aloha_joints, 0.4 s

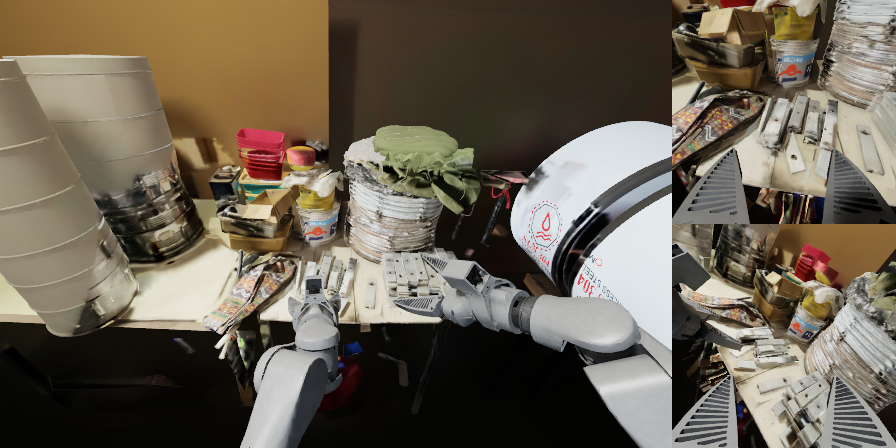R joints -72 -27 9 -142 -14 -36 47, 521 -153 217, 75 48 -46, 66 -60 45, 119. L joints 63 -8 23 -121 -7 51 36, 574 86 91, 83 10 -55, 12 -99 0, 119. Base. Camera 51 27 670, 84 0 -54, 1 -100 1
[1.092, -0.140, 0.400, -2.105, -0.126, 0.884, 0.621, 0.99, -1.265, -0.477, 0.161, -2.485, -0.236, -0.621, 0.820, 0.99, 0.000, 0.000, 0.000]

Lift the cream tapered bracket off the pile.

[0.972, -0.210, 0.444, -1.774, -0.209, 0.662, 0.827, 0.99, -1.265, -0.477, 0.161, -2.485, -0.236, -0.621, 0.820, 1.00, 0.000, 0.000, 0.000]
